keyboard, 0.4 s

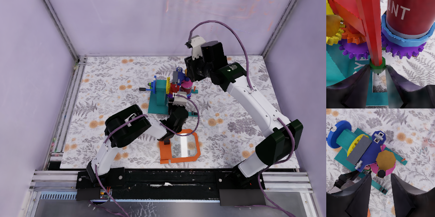R 110 670 578, -40 57 72, 87 -3 50, 32. L 58 894 571, 9 17 98, 99 5 -10, 22. Camera 965, -1 86 51, 100 1 0

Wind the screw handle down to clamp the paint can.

R> f1 x32 L> x22
